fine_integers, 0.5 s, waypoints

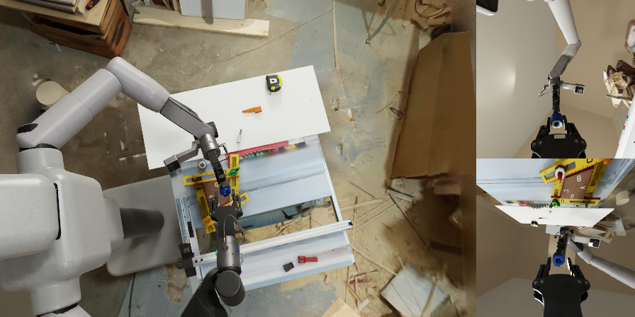R 436 -18 274, 12 86 -49, -99 11 -6, 41. L 439 5 260, 13 -86 50, 0 -50 -87, 32. Camera 460 -84 1135, 4 18 -98, 97 -23 0
43619,-1833,27381,-14937,16043,8053,4112,43941,459,26044,-1683,15368,-26618,3188

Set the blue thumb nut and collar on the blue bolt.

43797,-529,26573,-14950,16048,8064,4114,43953,465,26033,-1682,15360,-26611,0
